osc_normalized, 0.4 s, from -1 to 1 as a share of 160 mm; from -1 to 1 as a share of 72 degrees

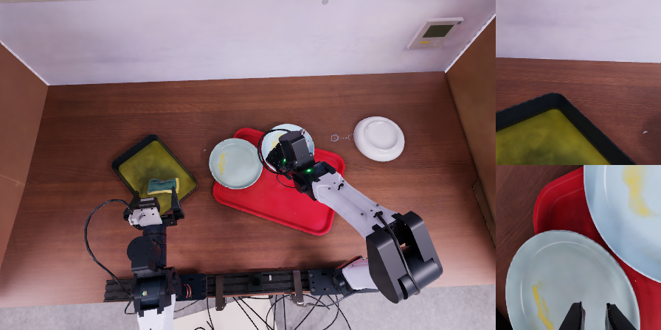R 371 -63 123, 57 33 -75, -40 -69 -60, 9. L 245 272 183, 99 10 -10, 10 -100 -1, 96. Camera 29 26 908, 37 -1 -93, -4 -100 0

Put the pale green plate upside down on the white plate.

[-0.383, 0.317, -0.156, 0.108, 0.242, -0.182, 0.34, 0.000, 0.000, 0.000, 0.000, 0.000, 0.000, -1.00]
